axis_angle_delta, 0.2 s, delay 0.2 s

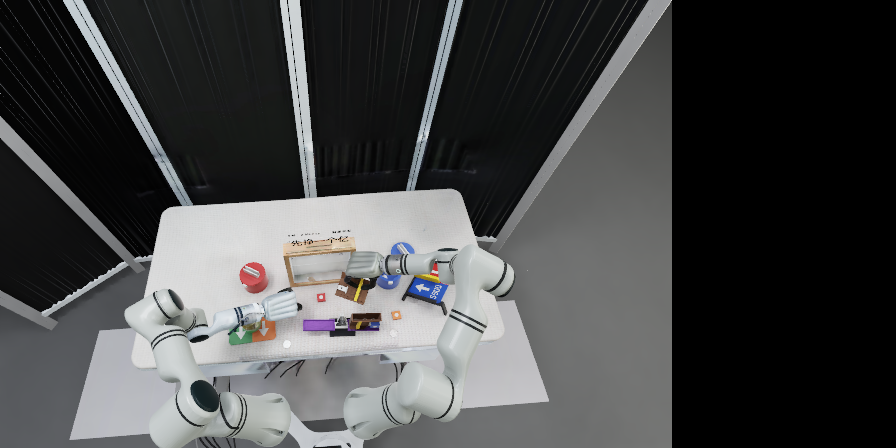R 351 -133 164, -45 12 -88, 34 94 -4, 7, tips -13 101 101, -31 110 130, -29 87 77, -41 86 60, -60 81 54. L 366 103 39, 29 -1 -96, -4 -100 0, 33, tips 17 93 114, 42 120 139, 36 84 80, 49 85 63, 64 81 53. Camera -121 -46 1233, 55 -2 -83, -6 -100 -1

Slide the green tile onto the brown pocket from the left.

right position: 0.0 0.0 0.0; gripper: 0.0; thumb: 0.0 0.0 0.1; index: 0.0 -0.1 0.0; little: 0.0 0.0 0.0
left position: -0.1 -0.1 -0.5; rotation: -0.15 -0.78 -0.61 0.6; gripper: 3.8; thumb: 0.0 0.0 -0.1; index: 0.0 0.0 0.0; little: 0.0 0.0 0.0
